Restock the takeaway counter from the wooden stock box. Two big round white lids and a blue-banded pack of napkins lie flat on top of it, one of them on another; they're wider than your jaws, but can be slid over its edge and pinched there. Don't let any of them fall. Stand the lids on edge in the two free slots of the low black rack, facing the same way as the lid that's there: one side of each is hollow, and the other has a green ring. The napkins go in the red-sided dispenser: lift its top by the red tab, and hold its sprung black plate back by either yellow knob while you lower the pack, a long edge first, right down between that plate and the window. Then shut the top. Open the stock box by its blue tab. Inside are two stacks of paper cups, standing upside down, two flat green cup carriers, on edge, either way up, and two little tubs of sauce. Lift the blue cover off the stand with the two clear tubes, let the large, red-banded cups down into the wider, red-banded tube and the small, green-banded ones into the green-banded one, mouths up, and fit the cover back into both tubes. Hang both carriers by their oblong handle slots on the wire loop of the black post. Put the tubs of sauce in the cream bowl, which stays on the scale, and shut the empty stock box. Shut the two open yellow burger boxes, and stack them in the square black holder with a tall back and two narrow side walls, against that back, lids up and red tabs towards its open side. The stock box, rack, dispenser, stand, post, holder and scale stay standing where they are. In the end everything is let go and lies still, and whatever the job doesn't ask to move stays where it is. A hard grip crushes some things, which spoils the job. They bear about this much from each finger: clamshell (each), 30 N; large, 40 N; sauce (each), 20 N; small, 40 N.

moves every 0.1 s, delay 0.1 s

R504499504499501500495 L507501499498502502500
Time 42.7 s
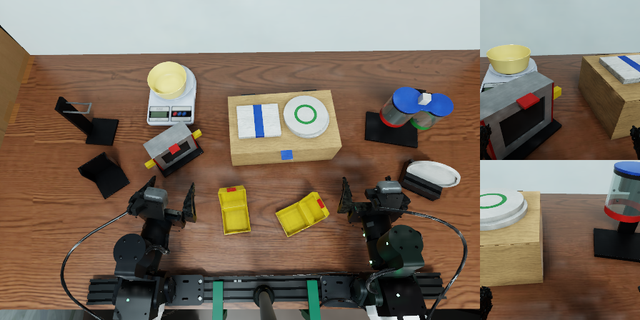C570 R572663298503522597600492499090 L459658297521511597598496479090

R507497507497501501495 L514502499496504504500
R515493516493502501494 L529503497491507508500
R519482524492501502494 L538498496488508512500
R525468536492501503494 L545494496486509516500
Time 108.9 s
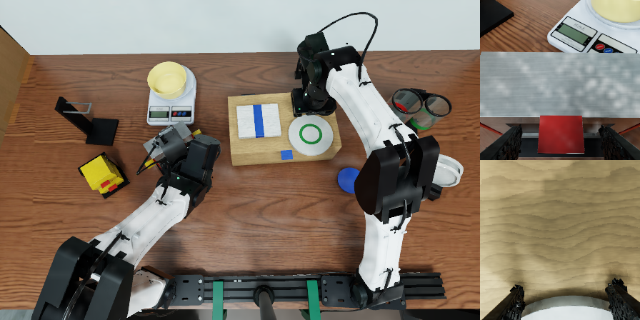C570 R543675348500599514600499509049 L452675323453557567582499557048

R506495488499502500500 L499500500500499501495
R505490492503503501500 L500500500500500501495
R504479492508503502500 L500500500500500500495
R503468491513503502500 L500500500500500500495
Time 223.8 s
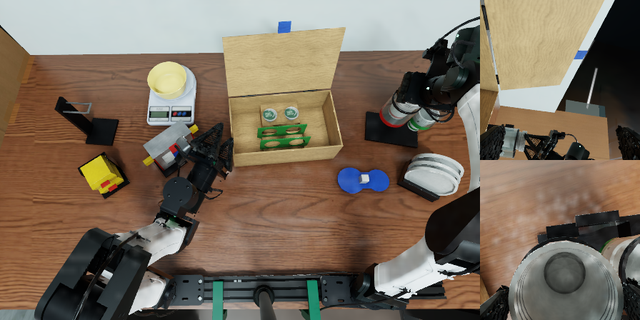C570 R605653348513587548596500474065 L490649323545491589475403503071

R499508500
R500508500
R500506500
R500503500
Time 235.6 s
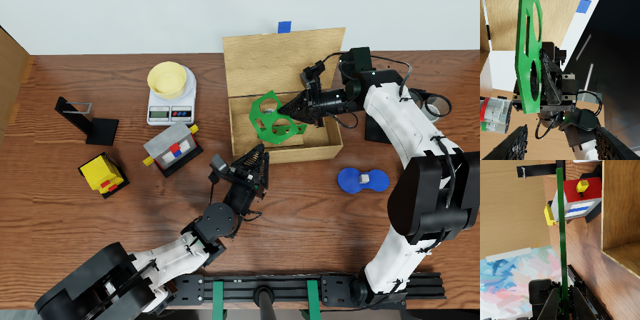C570 R520649335405533500533594497003 L512643310546489588471404503041

R501471498504501504498
R501472498506501503498
R502473499507500502498
R502477498506500502498
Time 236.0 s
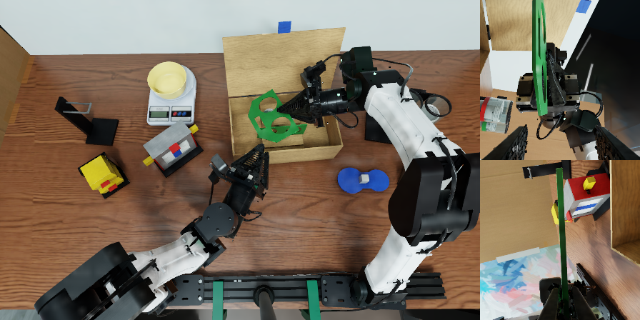C570 R520647334405530500530595494003 L512643310546489588471404503041

R501486500504500501498
R500492502504500500498
R500496502
R500496502
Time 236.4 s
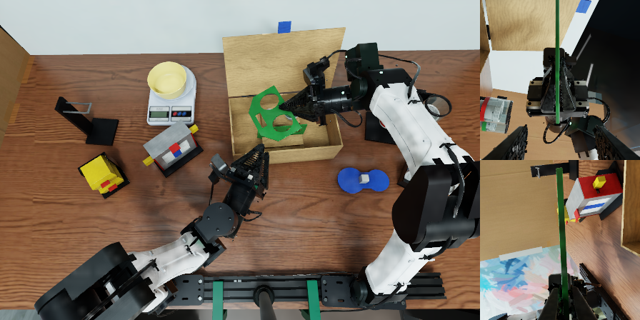C570 R520643334404529501529596496003 L512643310546489588471404503041

R500496502
R500497502
R500498501
hold
hold
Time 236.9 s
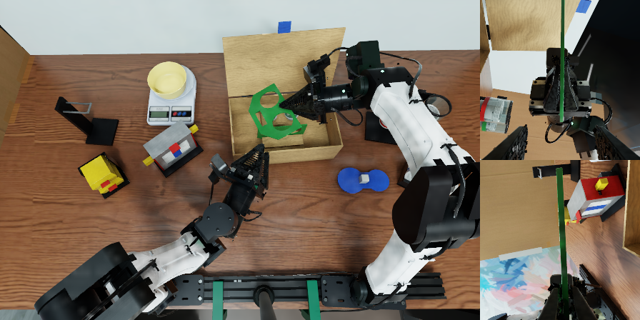C570 R520642334404529502528596498003 L512643310546489588471404503041

hold
hold
L500500504
L501499508500499500500
L504499514499498500500
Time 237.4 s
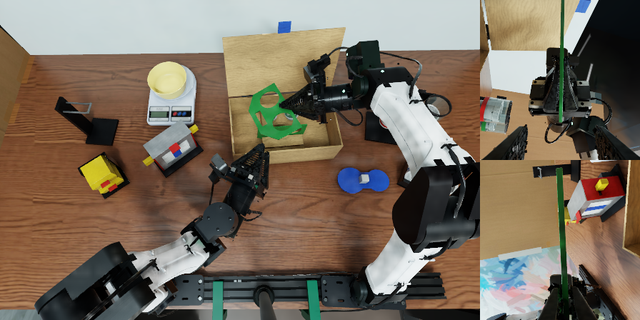C570 R520642334404529502529596499003 L512643310546489588471404503041

L506499516499497500500
L504500514499497500500
L501501514499497500500
L500502514499497500500
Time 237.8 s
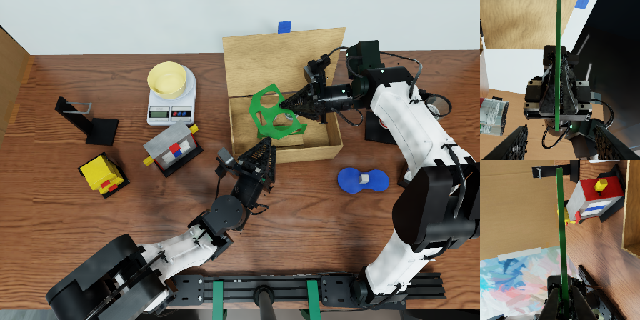C570 R520642334404529502529596499003 L516642313546488588471404502041

L499502514499496500500
L498503512498497500500
L497502512499497500500
L497502512499497500500
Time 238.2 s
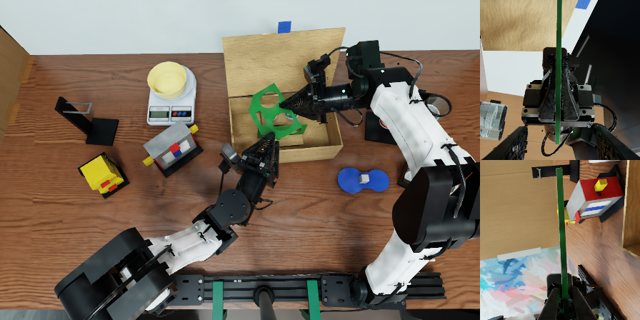C570 R520642334404529502529596499003 L517641316545488589470404502041

L498503513499497500500
L497502511499497500500
L496502509499497500500
L495502508
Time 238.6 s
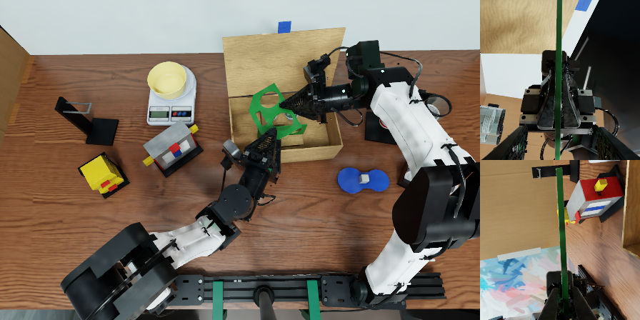C570 R520642334404529502529596499003 L519641318544488589470405502041

L494504507
L494505506
L494505505499498500491
L494504505499498500491
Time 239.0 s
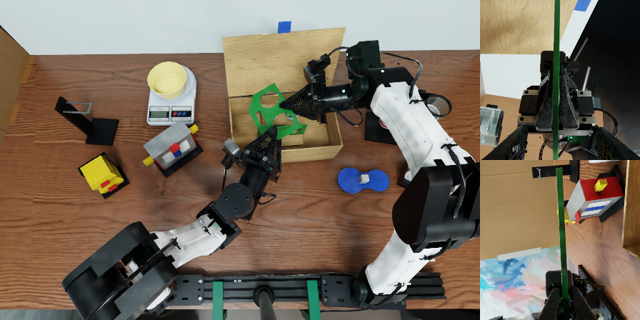C570 R520642334404529502529596499003 L519641319543488589470405501039

L495503504499498500482
L497501502499499500482
L498501501499499500483
L499500500500500500487
